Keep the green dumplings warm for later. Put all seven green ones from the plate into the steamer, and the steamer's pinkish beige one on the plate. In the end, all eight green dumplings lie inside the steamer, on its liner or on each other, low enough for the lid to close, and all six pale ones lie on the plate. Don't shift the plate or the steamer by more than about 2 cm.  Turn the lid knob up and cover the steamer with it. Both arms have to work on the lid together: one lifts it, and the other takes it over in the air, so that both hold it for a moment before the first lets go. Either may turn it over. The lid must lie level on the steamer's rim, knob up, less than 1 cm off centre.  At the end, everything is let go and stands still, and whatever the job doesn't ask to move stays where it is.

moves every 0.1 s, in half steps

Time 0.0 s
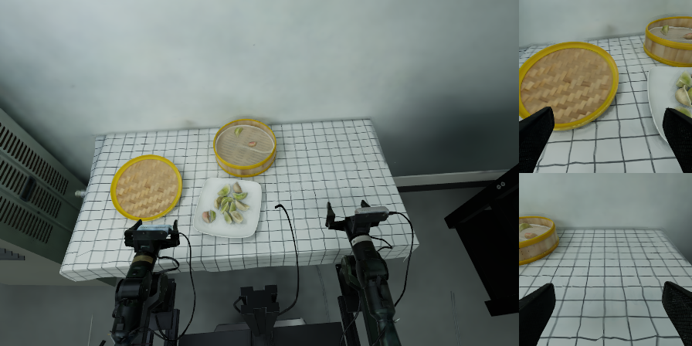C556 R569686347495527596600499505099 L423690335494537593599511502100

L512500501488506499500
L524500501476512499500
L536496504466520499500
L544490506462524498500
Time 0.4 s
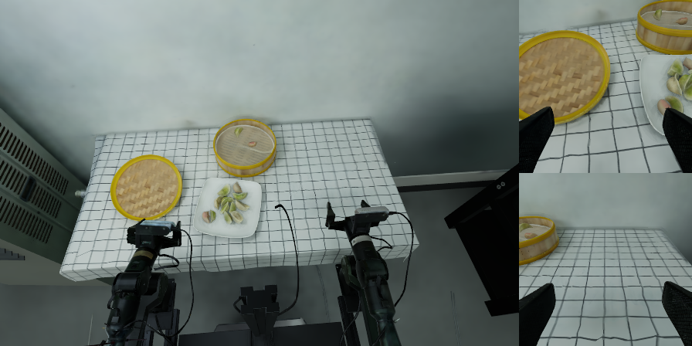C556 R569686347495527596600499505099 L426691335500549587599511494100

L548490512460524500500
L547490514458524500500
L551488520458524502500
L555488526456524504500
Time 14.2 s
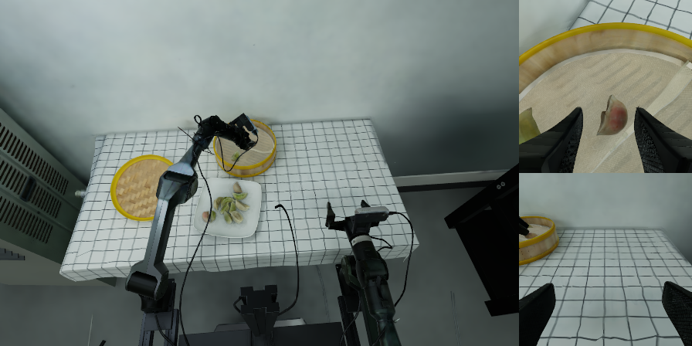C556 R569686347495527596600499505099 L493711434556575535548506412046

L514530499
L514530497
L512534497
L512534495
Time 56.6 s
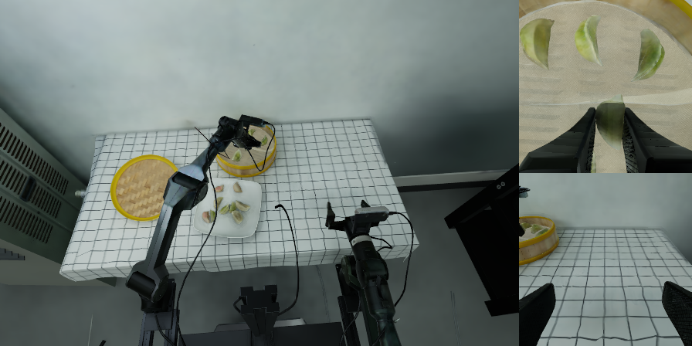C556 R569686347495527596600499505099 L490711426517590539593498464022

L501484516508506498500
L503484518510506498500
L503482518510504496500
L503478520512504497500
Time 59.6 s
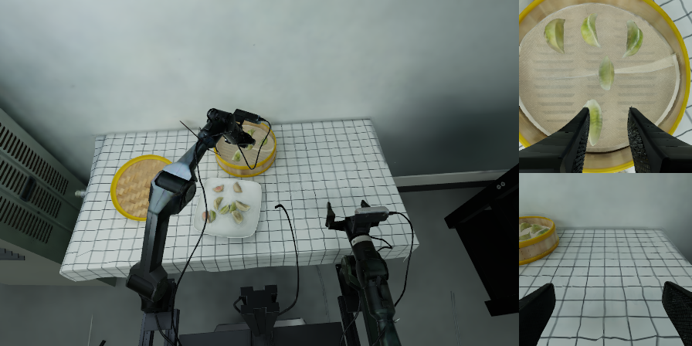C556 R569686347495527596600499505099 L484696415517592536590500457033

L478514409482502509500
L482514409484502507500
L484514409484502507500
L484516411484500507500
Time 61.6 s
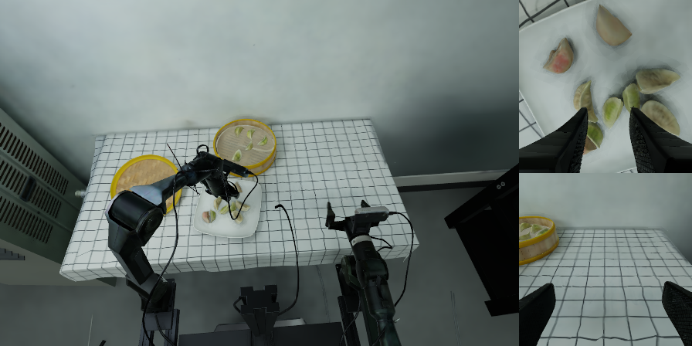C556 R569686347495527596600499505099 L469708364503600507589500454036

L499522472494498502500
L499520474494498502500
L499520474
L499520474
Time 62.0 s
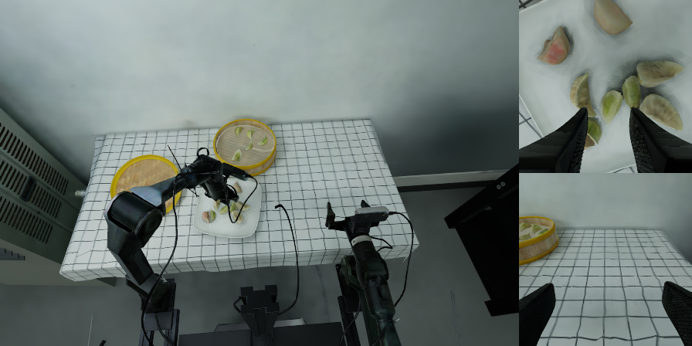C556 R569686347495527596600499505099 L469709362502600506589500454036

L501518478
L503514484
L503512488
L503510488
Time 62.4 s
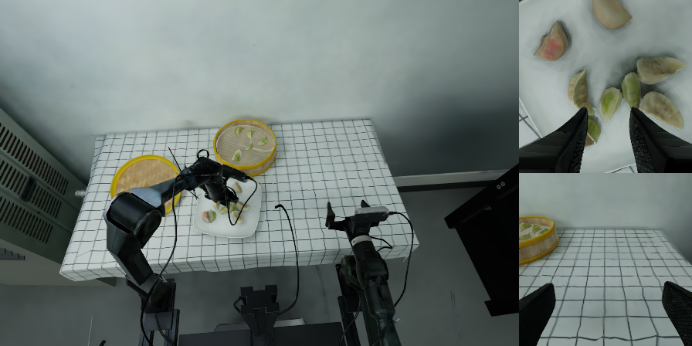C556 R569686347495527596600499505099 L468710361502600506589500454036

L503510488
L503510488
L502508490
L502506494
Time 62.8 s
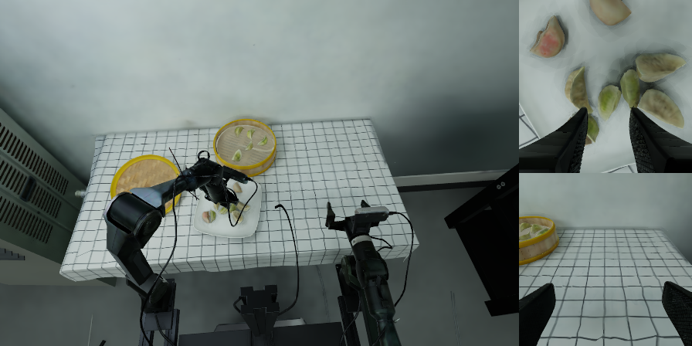C556 R569686347495527596600499505099 L468711360502600505589500454036

L502504498
hold
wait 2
L498510498498512502495
L498516496498522502495
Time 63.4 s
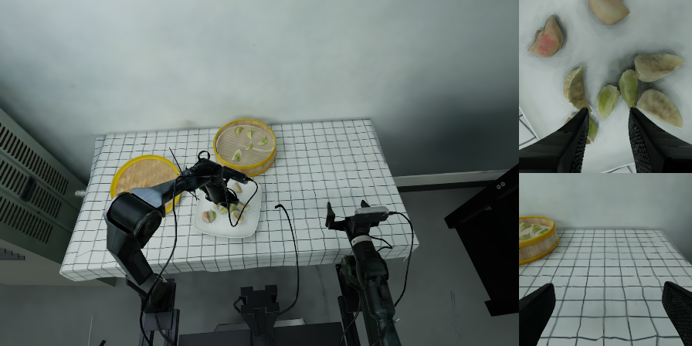C556 R569686347495527596600499505099 L469711360502600505588500453034

L498524496498532502495
L498528496498536502500
L498534498500526500500
L498536500500514500500
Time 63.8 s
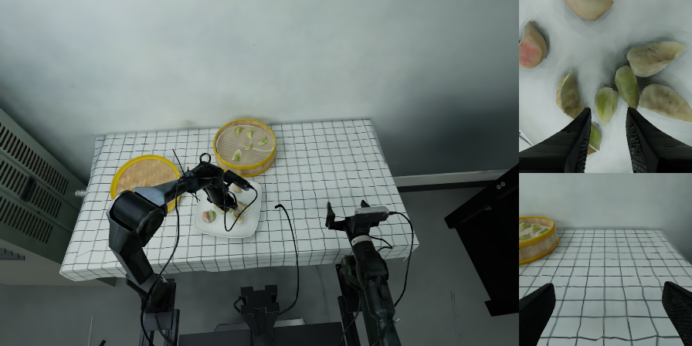C556 R569686347495527596600499505099 L469715359503600504580500440030

L498536502
L498526502
L496522502
L496520502
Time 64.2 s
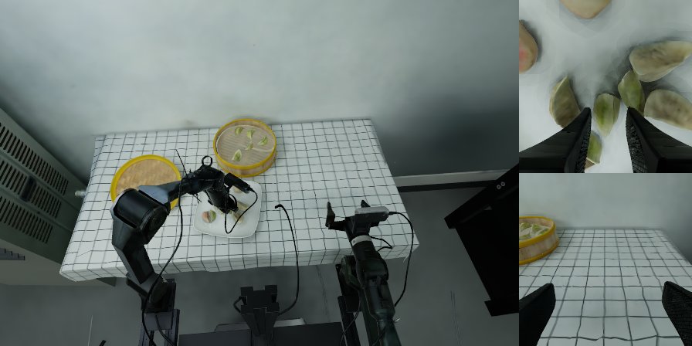C556 R569686347495527596600499505099 L469719359503600504579500439030

L496522500
L496522500
L498524500
L498520500
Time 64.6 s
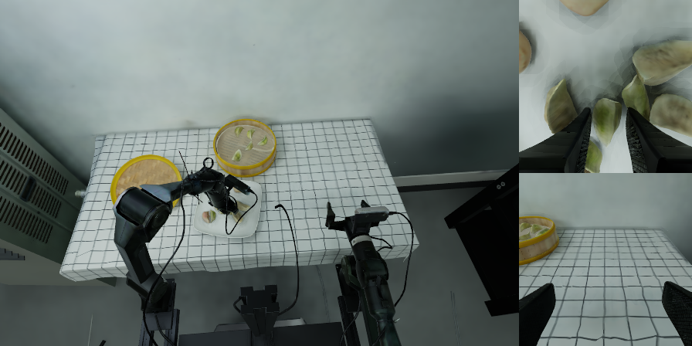C556 R569686347495527596600499505099 L469722359503600504579500439030

L496514500
L496510500
L496508500498502502495
L496508500498502502495
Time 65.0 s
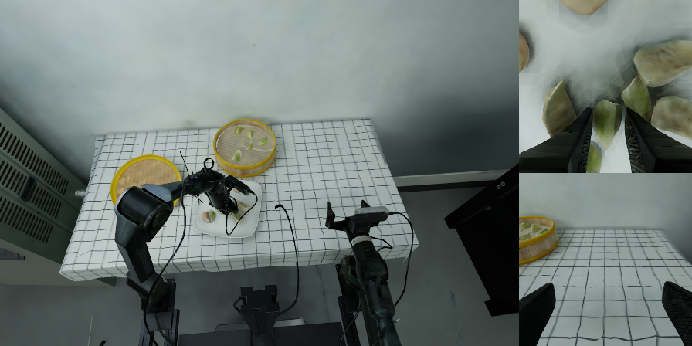C556 R569686347495527596600499505099 L469722359503600504579500439027

L496508500498502502492
L498506500498502502492
L498506500498502502492
L498506500498500500495
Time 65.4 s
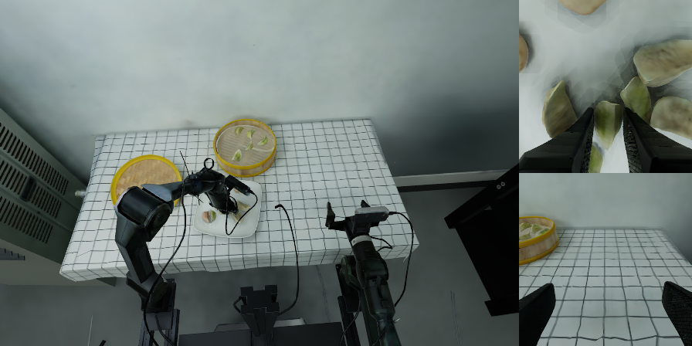C556 R569686347495527596600499505099 L469722359503600504579500438025

L498504500498500500506
L500504500
L500504500
L500504500
L500504500
L500504500
L498504500
L500504500
L500504500
L500504500
L500504500
L500504500
L498504500
L500504500
L498480498
L498456498
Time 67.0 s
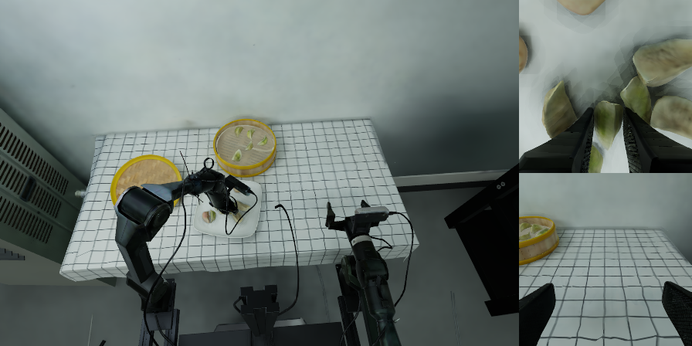C556 R569686347495527596600499505099 L469722359503600503578500438025

L498432498502496500500
L500408500506494496500
L500394506512492495500
L500390506512490495500
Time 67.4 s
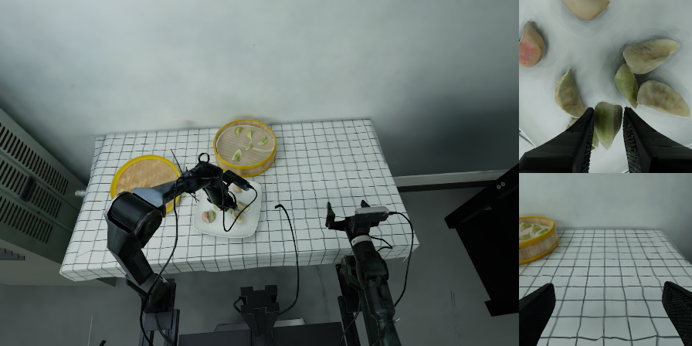C556 R569686347495527596600499505099 L469712358504600504580499440025

L499400524514488495500
L498410540514488495500
L497436564514488495500
L495456578514488495500
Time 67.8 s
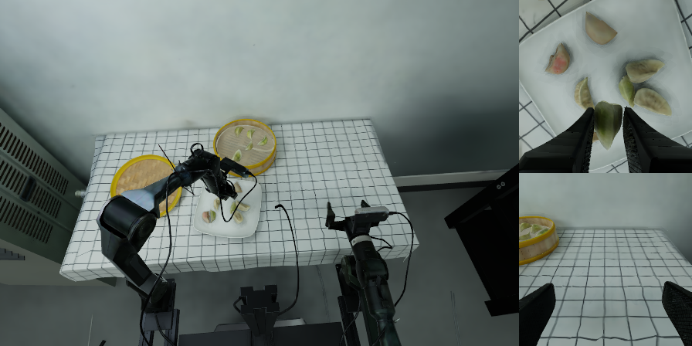C556 R569686347495527596600499505099 L470702363506599509582500443025

L496472586514488495500
L496482588512490495500
L498480592514490495506
L498478594514490495500
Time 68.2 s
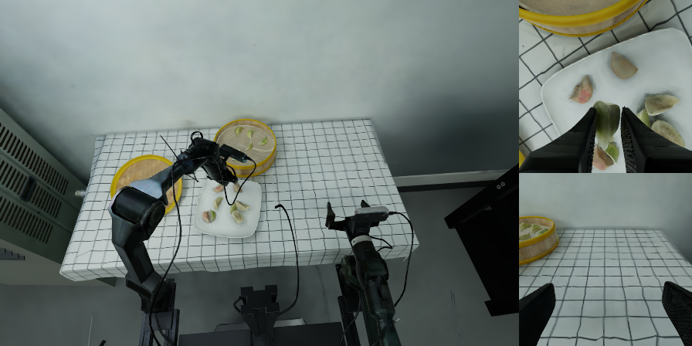C556 R569686347495527596600499505099 L469701377508599514586500449021

L500478594514490495500
L500478594516492495500
L500478592514492495500
L500476590514492493500
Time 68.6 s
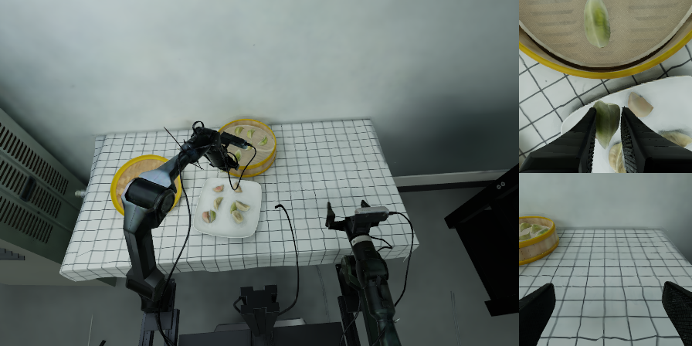C556 R569686347495527596600499505099 L470702394510597521588501453021

L498474590514490493500
L498474588512490495500
L500474586512490495500
L500474586512490495500
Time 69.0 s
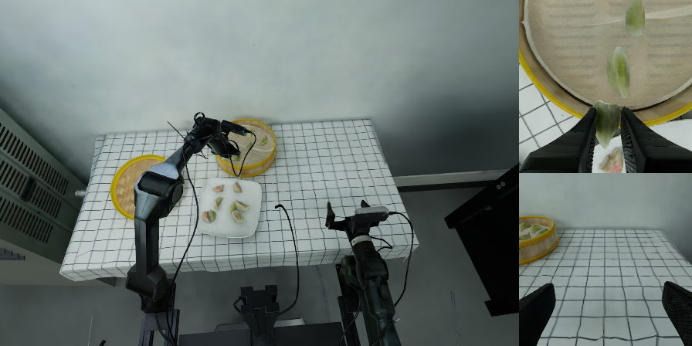C556 R569686347495527596600499505099 L471702409511596527590502457021

L498472586512490493500
L496472586512488493500
L496478584512488493500
L498484580512486493500
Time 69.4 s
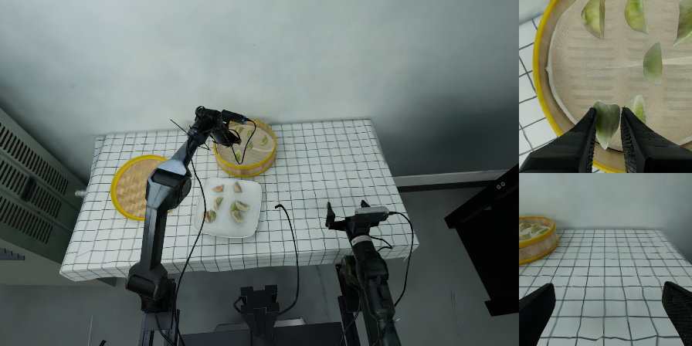C556 R569686347495527596600499505099 L471703423512594533592502461021

L499504558508486494500
L498516536504486494500
L497520522504488496500
L497502516506492496500
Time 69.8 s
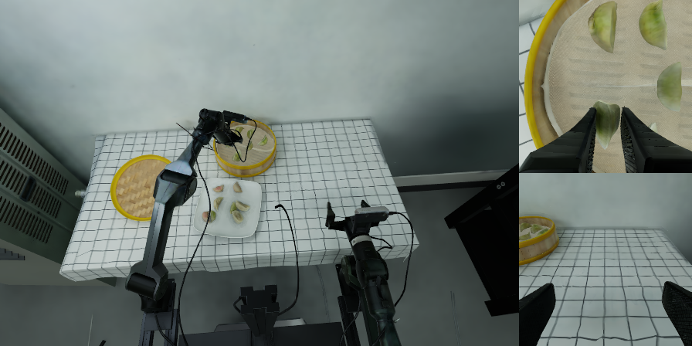C556 R569686347495527596600499505099 L471710428512594533594500465021

L497494518508494496500
L495494512506494498500
L496500510504494498500
L496500508504494498500
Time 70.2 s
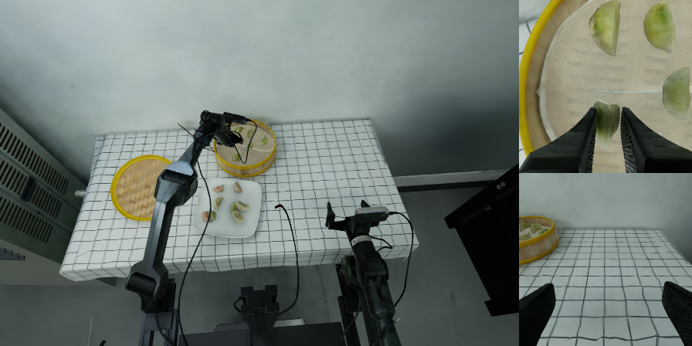C556 R569686347495527596600499505099 L472712429512593534594500466021

L496498508506494498500
L496494508506494498500
L498492510506496498500
L498490510506496498500
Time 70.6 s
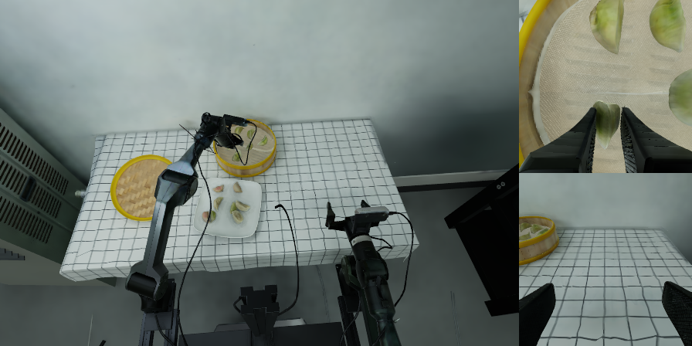C556 R569686347495527596600499505099 L471715430512593534595500467020

L498488508504496498516
L496488506504496498516
L496486504504496500510
L496484504
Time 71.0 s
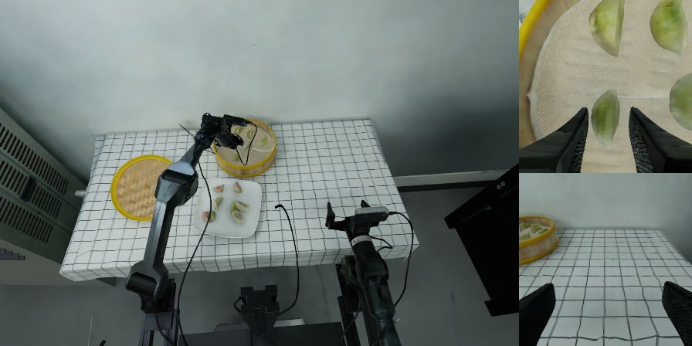C556 R569686347495527596600499505099 L472716430512593535595500468036

L496484502
L496484502
L496484502
L496486502
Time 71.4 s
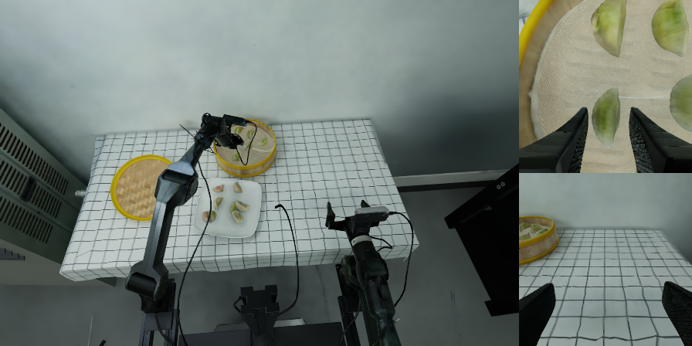C556 R569686347495527596600499505099 L471716430512593535595499469036

L498486502
L498488502
L500490500
L502490500
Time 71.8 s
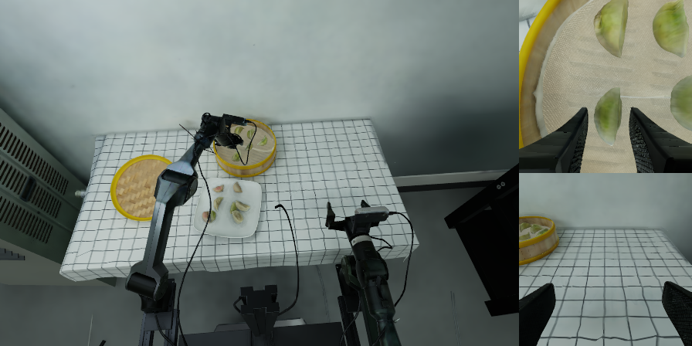C556 R569686347495527596600499505099 L471715430512593536595500469036

L500494500
hold
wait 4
L500476498
L498452494
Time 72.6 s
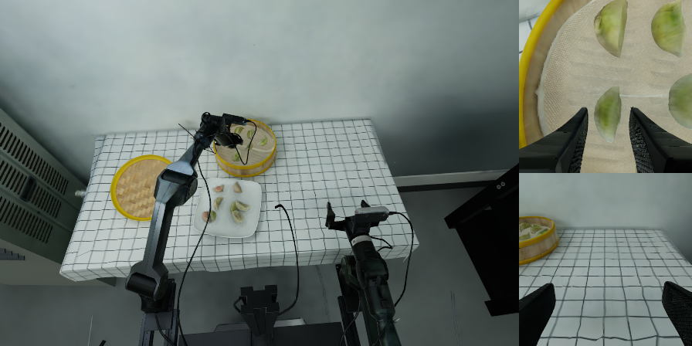C556 R569686347495527596600499505099 L471714430511593535595500469036

L499430486
L499414480
L502422462500502500500
L502436444494502502500
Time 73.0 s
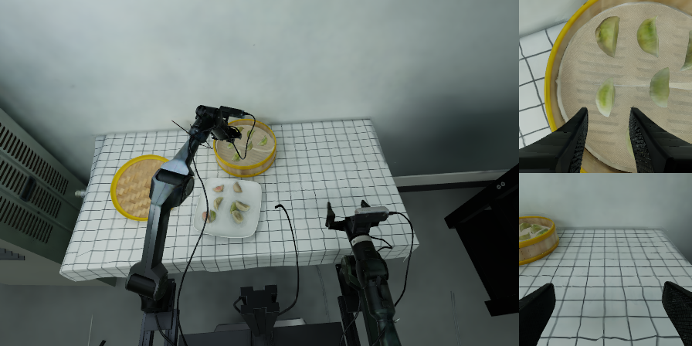C556 R569686347495527596600499505099 L470702427512593536595500469036

L507464426490502504500
L510488416486502505500
L514502411486504505500
L516506413486504503500
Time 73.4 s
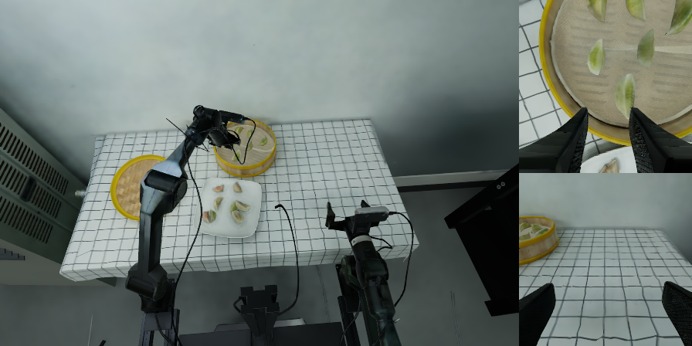C556 R569686347495527596600499505099 L470697412509596528595500468036

L516504417488502503500
L516504417490502504500
L516504417490502504500
L518504417490502504500
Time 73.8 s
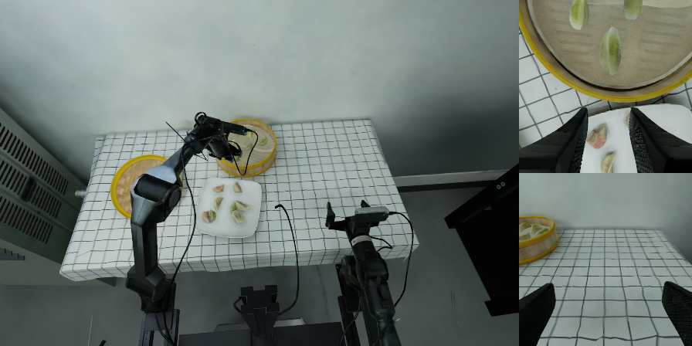C556 R569686347495527596600499505099 L471697399507597521594500467036

L516508419490502504500
L516512419490502504500
L514522419490502504500
L514528419490502502500
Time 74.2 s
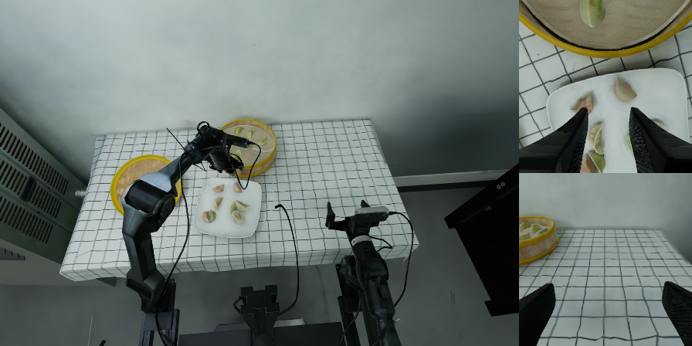C556 R569686347495527596600499505099 L473698383505599514594500466036

L513536423490502502500
L515540425492502502500
L514530453
L514530459496502502500
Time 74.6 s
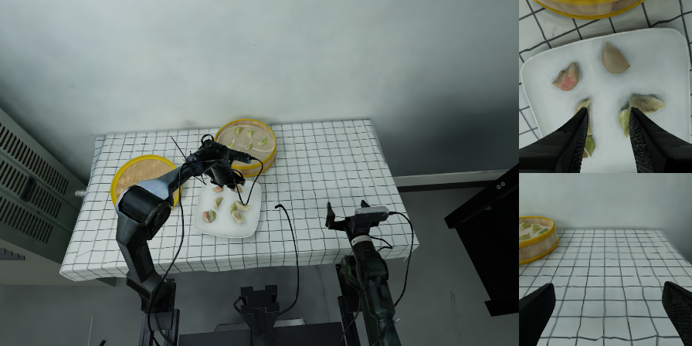C556 R569686347495527596600499505099 L474703372503600509594500466036

L512530462496502502500
L512532458
L509522470
L509518476498502500500
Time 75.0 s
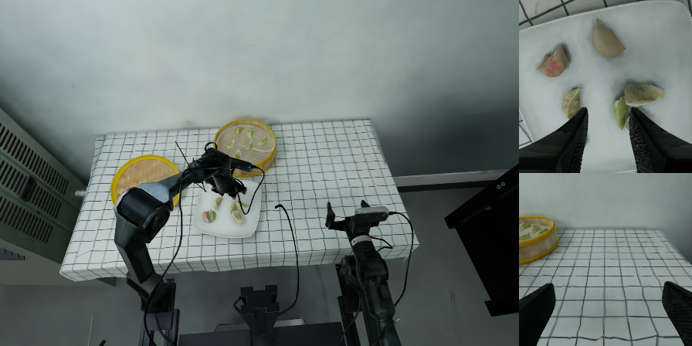C556 R569686347495527596600499505099 L474707366502600507594500465036

L509516480
L509518478496502500500
L509518480
L507516482
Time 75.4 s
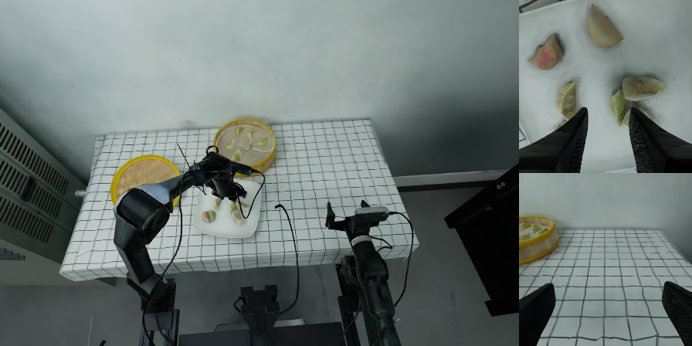C556 R569686347495527596600499505099 L474709363501600505593501464036

L509516482
L509514482498500500500
L511514482
L509510488
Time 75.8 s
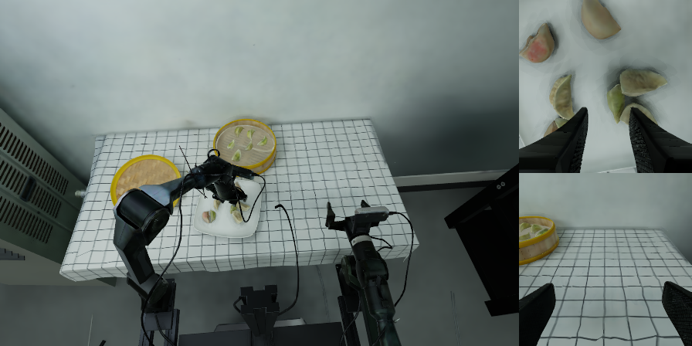C556 R569686347495527596600499505099 L475711361501600504593501464036

L506508492
L506504496
L506504496
L506504496
L506504496
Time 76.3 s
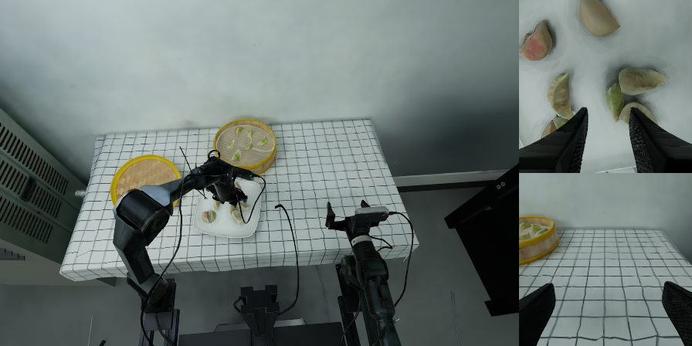C556 R569686347495527596600499505099 L475711360501600504593501464036

L506504498
L504502498
hold
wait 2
L502518500498498500495
